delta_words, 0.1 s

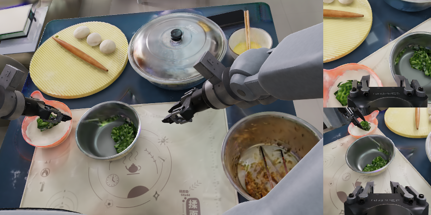R -71 674 430, -65 73 20, 44 15 88, 34. L -398 728 496, 26 89 38, 83 0 -56, 56. Camera 856, -11 82 56, 99 13 0

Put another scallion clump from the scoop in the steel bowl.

R open 1 L left 36 down 6 away 3 cw 1 open 1
